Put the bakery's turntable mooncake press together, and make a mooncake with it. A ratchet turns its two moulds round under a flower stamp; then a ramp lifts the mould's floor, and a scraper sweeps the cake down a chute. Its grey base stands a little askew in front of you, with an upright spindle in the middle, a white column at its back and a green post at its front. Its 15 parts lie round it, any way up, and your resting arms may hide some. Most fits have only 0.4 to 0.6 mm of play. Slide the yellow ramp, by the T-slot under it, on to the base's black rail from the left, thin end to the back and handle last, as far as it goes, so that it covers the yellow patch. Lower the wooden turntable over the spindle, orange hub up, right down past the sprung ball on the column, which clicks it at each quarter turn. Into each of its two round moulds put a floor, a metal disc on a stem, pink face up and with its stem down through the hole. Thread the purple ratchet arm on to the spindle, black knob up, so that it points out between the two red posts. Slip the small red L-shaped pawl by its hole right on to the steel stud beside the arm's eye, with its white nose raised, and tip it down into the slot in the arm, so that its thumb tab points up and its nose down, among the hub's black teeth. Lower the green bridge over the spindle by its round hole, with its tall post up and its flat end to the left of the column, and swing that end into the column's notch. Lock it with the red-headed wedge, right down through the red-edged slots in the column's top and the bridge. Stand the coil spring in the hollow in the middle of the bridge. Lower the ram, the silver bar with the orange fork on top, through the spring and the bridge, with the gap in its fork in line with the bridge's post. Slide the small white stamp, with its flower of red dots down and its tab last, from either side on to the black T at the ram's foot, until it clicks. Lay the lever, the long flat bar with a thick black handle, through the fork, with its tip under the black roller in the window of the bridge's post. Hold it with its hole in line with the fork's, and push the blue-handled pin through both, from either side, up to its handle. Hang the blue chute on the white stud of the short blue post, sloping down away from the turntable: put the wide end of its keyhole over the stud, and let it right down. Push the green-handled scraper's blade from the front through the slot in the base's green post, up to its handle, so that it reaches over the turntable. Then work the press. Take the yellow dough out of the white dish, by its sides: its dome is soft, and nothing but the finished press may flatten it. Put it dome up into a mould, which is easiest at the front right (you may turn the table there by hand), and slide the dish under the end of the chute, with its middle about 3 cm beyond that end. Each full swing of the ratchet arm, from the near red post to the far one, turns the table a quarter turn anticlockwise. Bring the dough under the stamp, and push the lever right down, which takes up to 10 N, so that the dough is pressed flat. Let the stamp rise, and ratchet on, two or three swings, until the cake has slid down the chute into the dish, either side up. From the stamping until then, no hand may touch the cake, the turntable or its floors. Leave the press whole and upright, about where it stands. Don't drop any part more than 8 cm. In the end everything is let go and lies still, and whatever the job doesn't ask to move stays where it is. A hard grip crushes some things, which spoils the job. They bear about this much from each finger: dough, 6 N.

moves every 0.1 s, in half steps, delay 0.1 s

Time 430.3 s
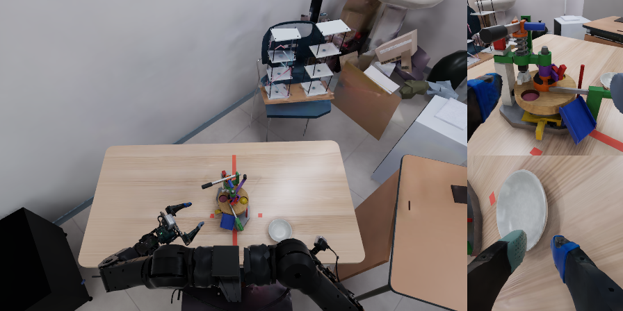C559 R555794327469564570564569466023e568715257 L462757345585497553553499415083e406713285

R500504508502510504500
R498500504
R498498504
hold
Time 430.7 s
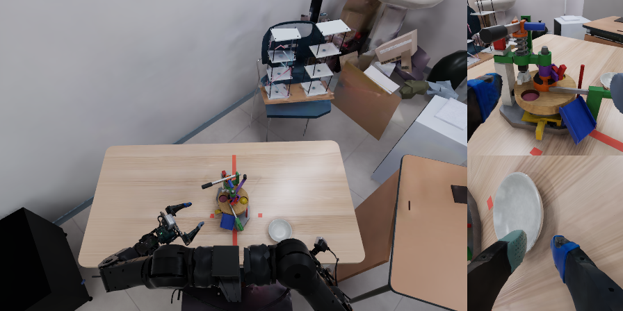C559 R555795327470563572561570464023e564718255 L462757345585497553553499415083e406713285

hold
hold
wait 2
R495510512
R493518518
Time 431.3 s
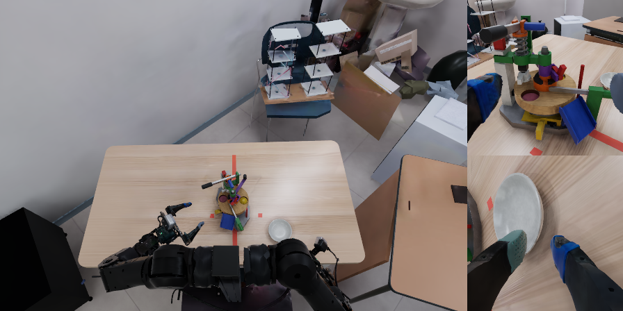C559 R555796328471563572561570463023e563719255 L462757345585497553553499415083e406713285

R493516516
R493512516e466528500
R493512516e460530498
R497510518502508502500
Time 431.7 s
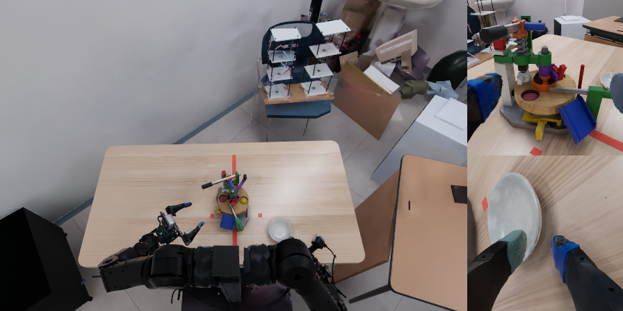C559 R554799330470564571562569464023e560722257 L462757345585497553553499415083e406713285

R495508514
R495506512
R495508512e474518504
R496508508e470518502
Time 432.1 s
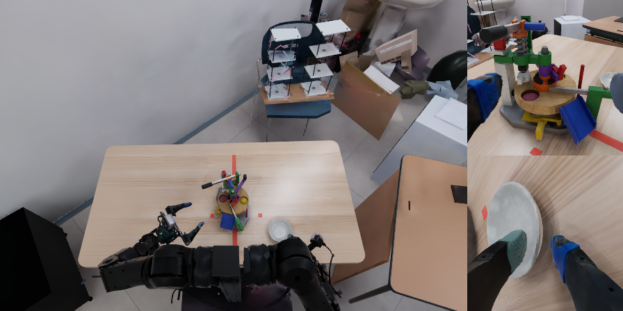C559 R553800333471563572561570463023e556726257 L462757345585497553553499415083e406713285

R498504508
R496502506
R498500504500498500478
R500500502500498500478
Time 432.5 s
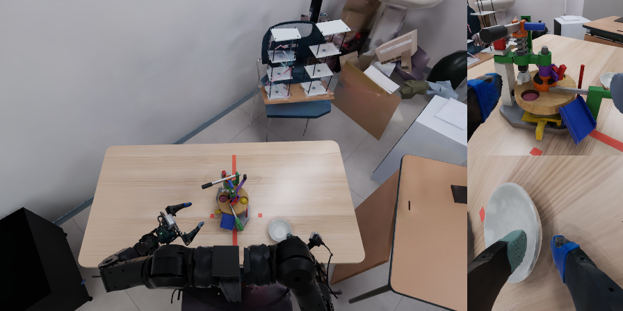C559 R553801334472563572561570462016e553728258 L462757345585497553553499415083e406713285

R500500500500500500491e492504500
Re492504500
hold
hold
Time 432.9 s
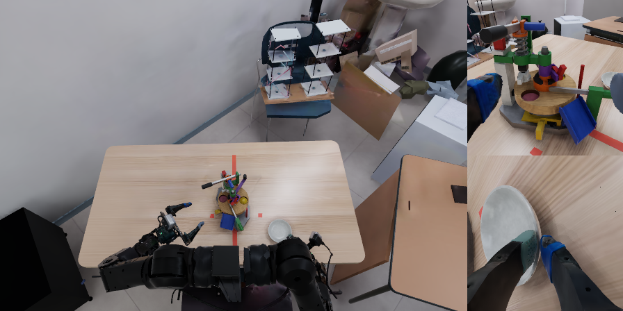C559 R553801334472563572561570462005e552728258 L462757345585497553553499415083e406713285

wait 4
R500478500 L483508475498504504500
R500456500500498500496 L469514450496506508500
R500444500 L460520438493508512500
R502436496500492500496e500476468 L462520438493508510500
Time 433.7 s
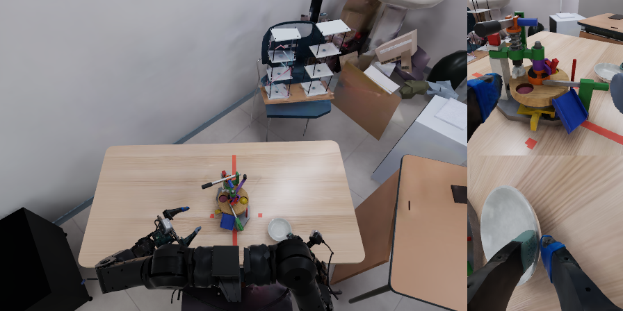C559 R552796335471564572561570462005e552726255 L459758339587499550550499413083e405710284

R500428494500486500496e500476470 L461520440493508510500
R502424496502488498496 L461520440493508512500
R490428493500486500496 L474514464496504508500
R482428493498482498496 L491508485
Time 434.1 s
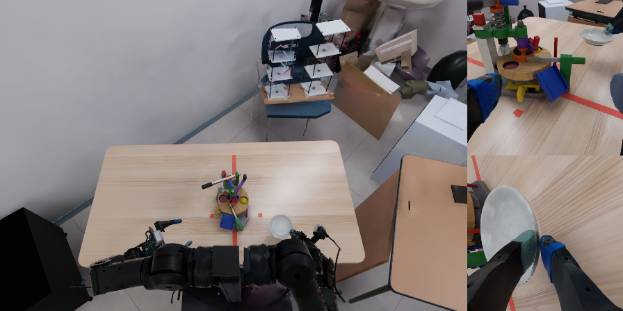C559 R552783334466564569564570467005e553722250 L452761328589506545546499411083e403706282

R480430495498482498496e495484482 L498502496
R458450496498484498496e475500485
R438470498502490500496
R424480496500490504496
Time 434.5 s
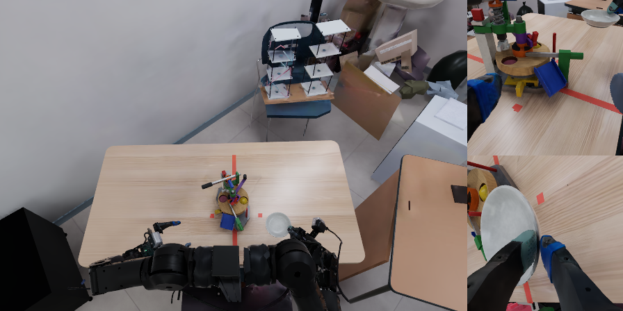C559 R546772334460566564569567474005e553719247 L451761328589507545545499411083e403705282

R424490494500490504496
R422494494500490502496
R420496493500490502496e468510494
R420494497502488502496e470512498
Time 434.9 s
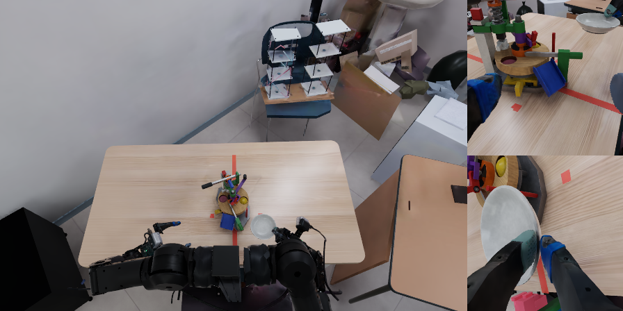C559 R531771332456567560571567478005e549720246 L451761327589507545545499411083e403705282

R420494499500488504496
R420492501500488504496
R420490501502484504496
R418490501502482504496
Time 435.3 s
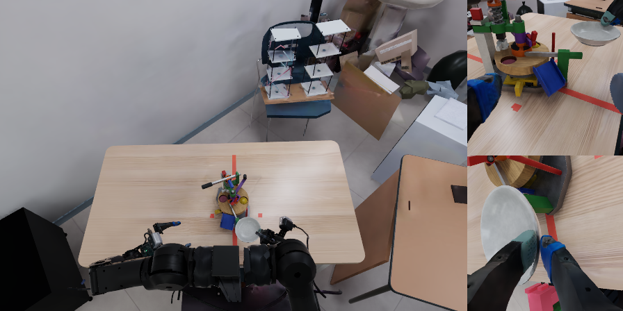C559 R516771331451568554573566483005e544722246 L451761327589507545545499411083e403705282

R420492501502482502496
R422502501502482502496 Le503504490
R424514502502482504496 Le503504490
R432522502500484504496 L500498506
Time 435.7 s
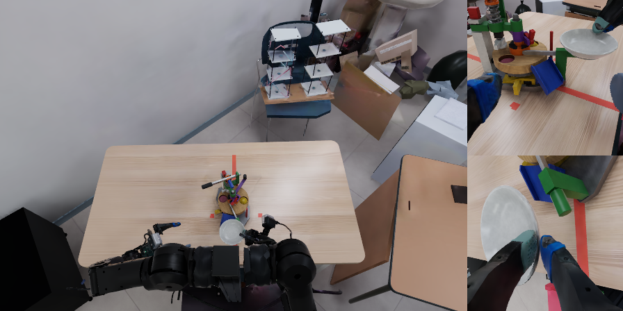C559 R501772331444568548574567493005e542726250 L451762326589508545545499411083e403705281

R454542503500488502496e502522530
R474558504502492502496e508520531
R486568501500494500496
R492564502
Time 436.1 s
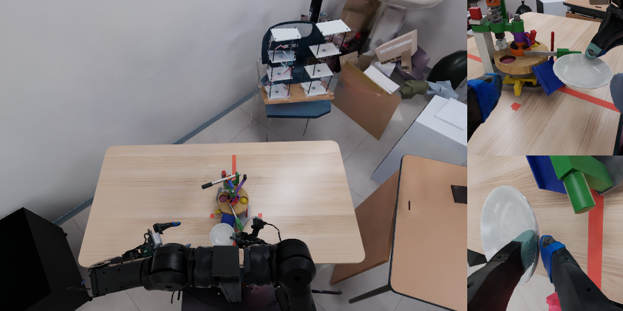C559 R493781330440568543574567498005e541730255 L451762327589508545545499411083e403705281

R496554504500498500496
R496542506
R496534504
R496526504502498502496e511508521
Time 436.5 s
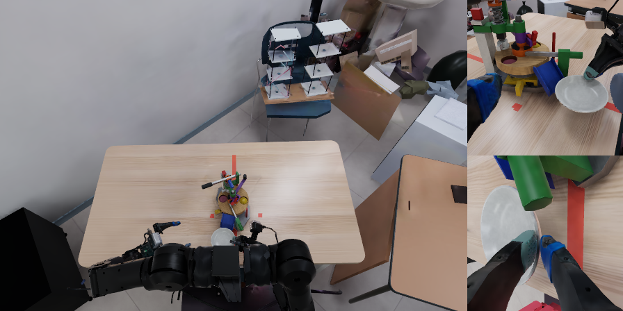C559 R493793330440569541575566498005e540732258 L451761327589507545545499411083e403705281

R496518504e513506519
R500514504
R500512504
R498512502
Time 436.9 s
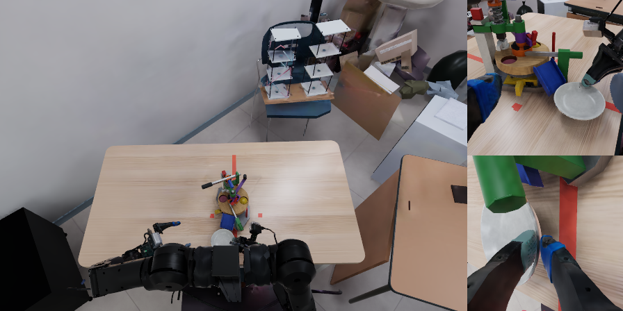C559 R492797330440568541575566499005e541734261 L451761327589507545545499411083e403705281

R498512502
R498512504
R496508504
R496500504
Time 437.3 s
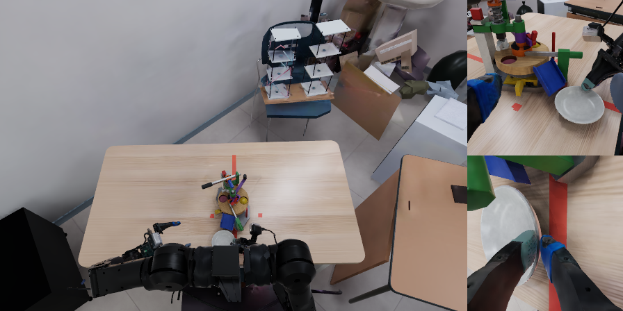C559 R493800330440569541575566499005e541734262 L451761327589507545545499411083e403705280

R494496504e508502506
R494496504
hold
R504498502
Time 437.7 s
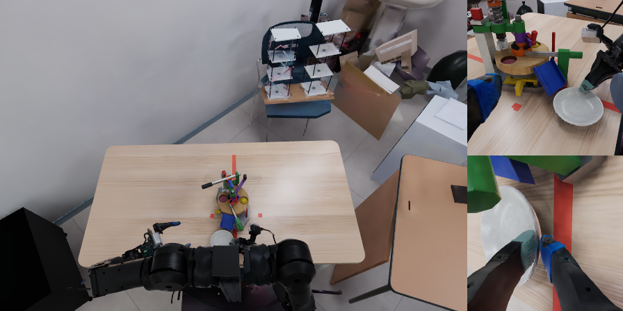C559 R491800330439568541574567499005e541735263 L451761327589507545545499411083e403705280

hold
hold
hold
hold
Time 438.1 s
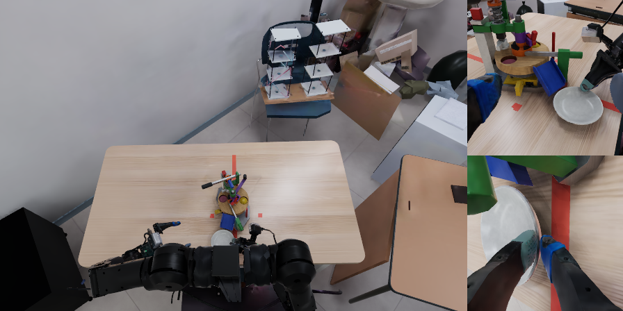C559 R492800330439568541574567499005e542735263 L451761327589507545545499411083e403705280

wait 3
R500504502498490500496
R500506504496482500496
R505508510498482498496
R507510510500488498496
